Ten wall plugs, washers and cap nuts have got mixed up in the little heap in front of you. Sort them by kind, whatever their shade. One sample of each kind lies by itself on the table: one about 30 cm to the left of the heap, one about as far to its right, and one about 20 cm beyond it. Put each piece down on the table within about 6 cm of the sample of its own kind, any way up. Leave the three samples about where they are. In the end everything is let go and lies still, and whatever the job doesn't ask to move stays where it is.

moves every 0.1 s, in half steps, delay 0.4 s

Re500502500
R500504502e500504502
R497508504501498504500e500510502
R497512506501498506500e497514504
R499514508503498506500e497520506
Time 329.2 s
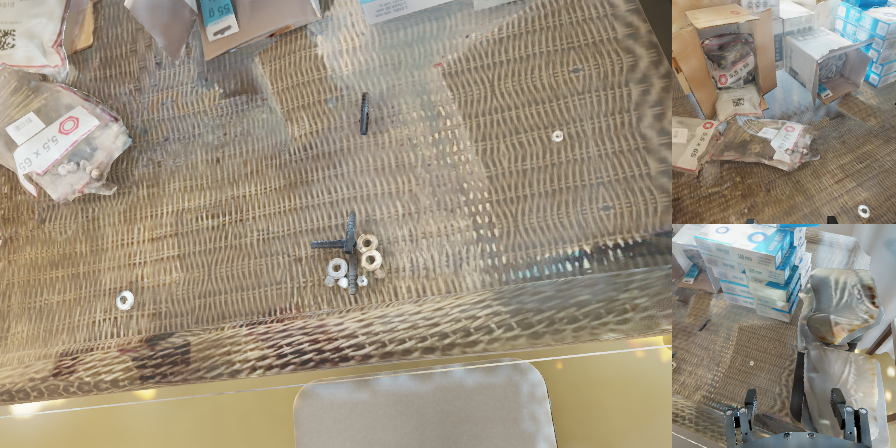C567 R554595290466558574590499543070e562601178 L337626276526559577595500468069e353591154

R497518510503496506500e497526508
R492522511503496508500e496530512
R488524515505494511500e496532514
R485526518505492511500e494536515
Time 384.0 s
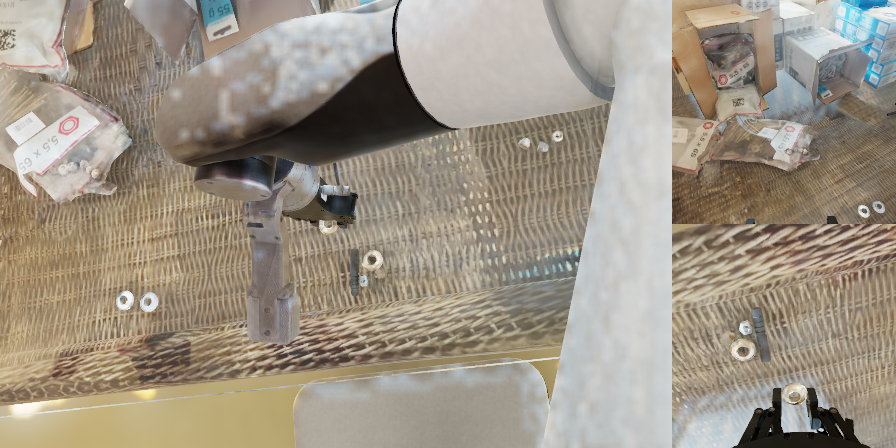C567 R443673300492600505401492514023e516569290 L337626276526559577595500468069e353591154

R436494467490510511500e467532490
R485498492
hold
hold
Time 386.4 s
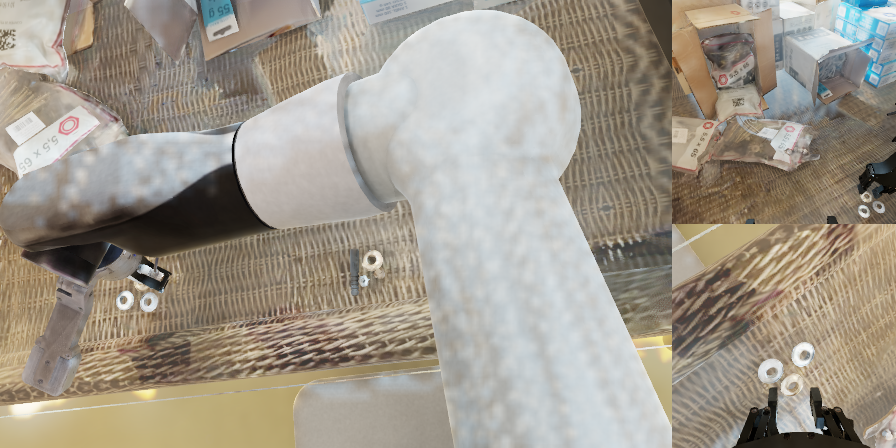C567 R387676287463593504415465540031e489597290 L337626276526559577595500468069e353591154

hold
hold
hold
Re500498500
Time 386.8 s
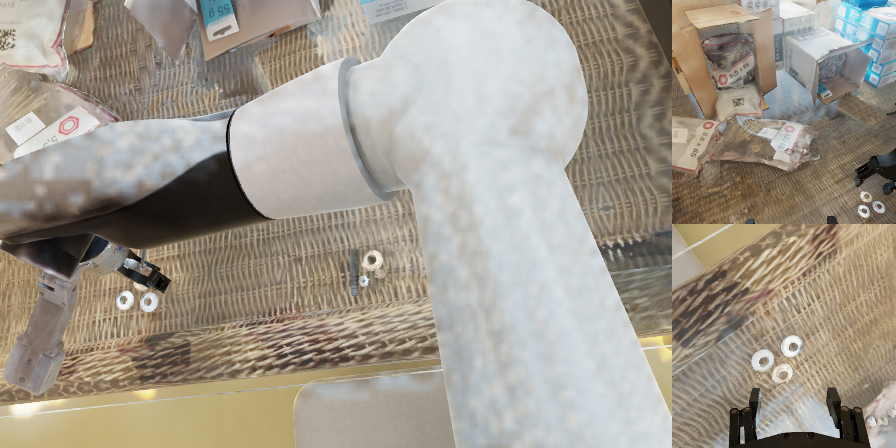C567 R387670288463593504416464540063e490594290 L337626276526559577595500468069e353591154

R502498498498502502500e502494502
R505500493494506501500e506490503
R511500493494508501500e510486503
R513498492492510503500e513480506
R519500492490512503500e515476506
R525500495490516501500e517472506
R529500498488518498500e519468507
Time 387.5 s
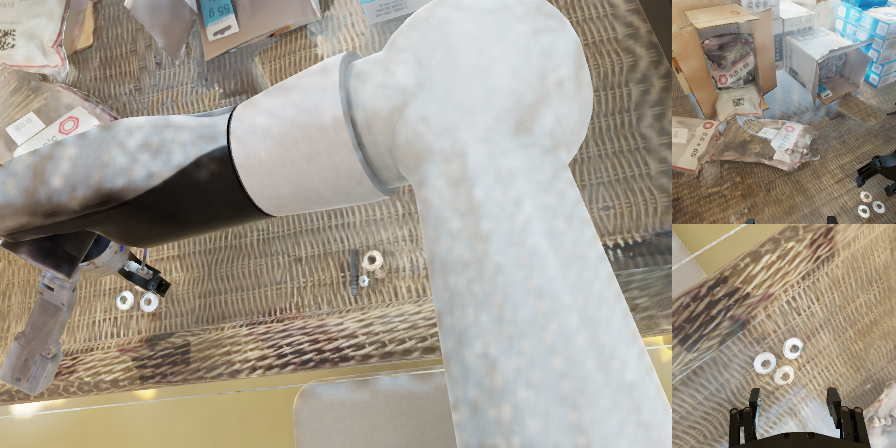C567 R388670286462592502417465544063e491593291 L337626276526559577595500468069e353591154

R534500499488522498500e522464505
R542502504490526497500e526462505
R550504507491528495500e526460503
R555504511491530493500e528458502
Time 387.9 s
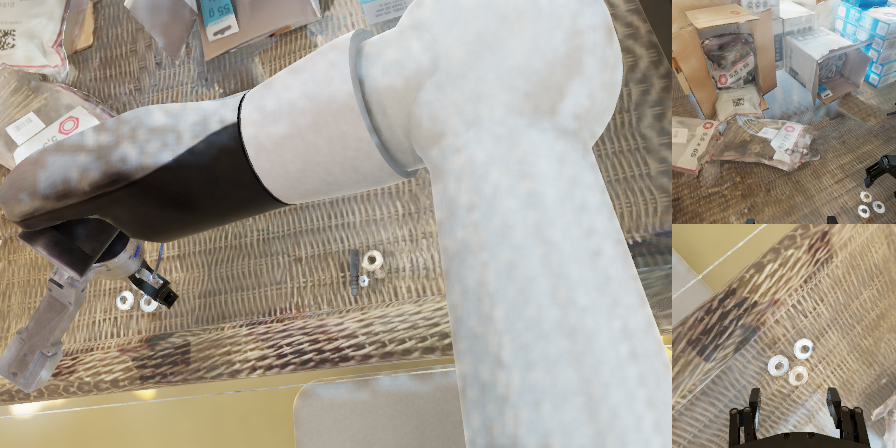C567 R392670284460592498423468555063e494588292 L337626276526559577595500468069e353591154

R563506514491532491500e530458500
R571506516491534489500e531456498
R577508516494534487500e531456496
R582506517496534485500e531458494
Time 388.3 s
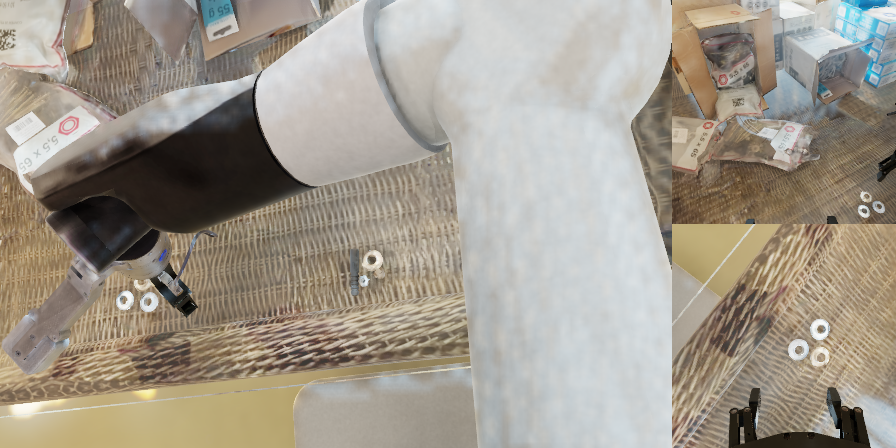C567 R400671283462593497435476572063e499580293 L337626276526559577595500468069e353591154

R587506516496534483500e529460494
R587504514496534481500e527460492
R587504512496532481500e525462491
R588502508496530481500e526464489
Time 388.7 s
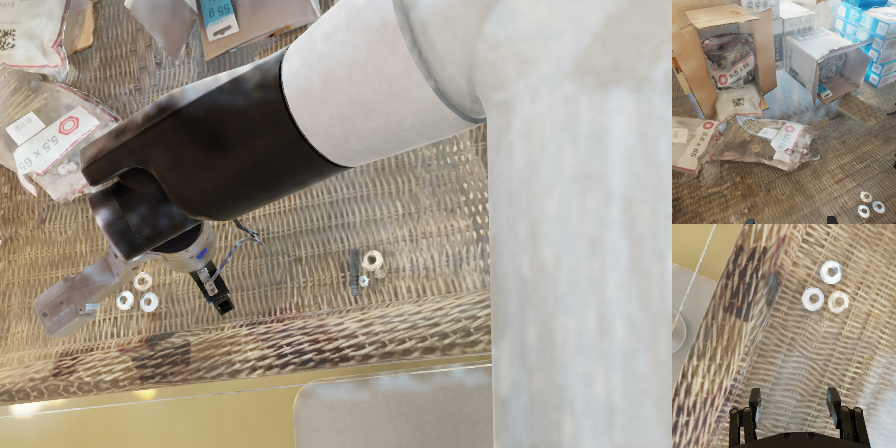C567 R415672285470595499454486588063e505572292 L337626276526559577595500468069e353591154

R584500505498528482500e526468489
R577498500498526484500e522472489
R569498497498522484500e519476490
R561496498498518486500e517480490
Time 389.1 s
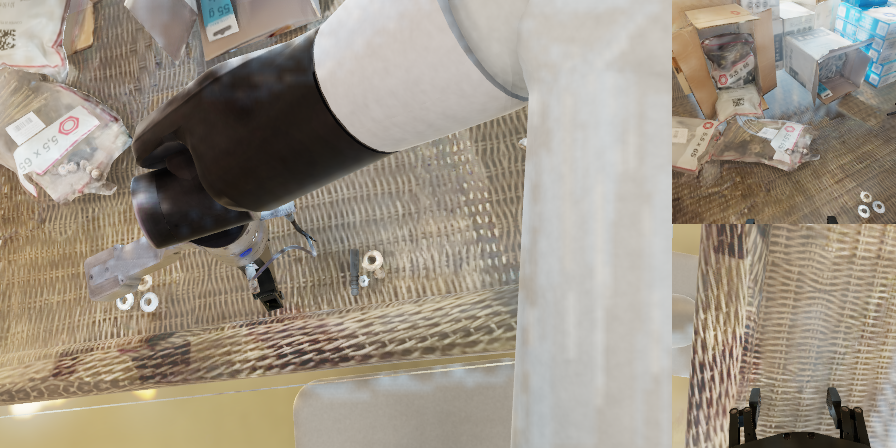C567 R433673287483598501476495597063e510565291 L337626276526559577595500468069e353591154

R549496496499514490500e515482492
R536496499499510492500e511486493
R521498497499504494500e504492497
R508500499e502498498
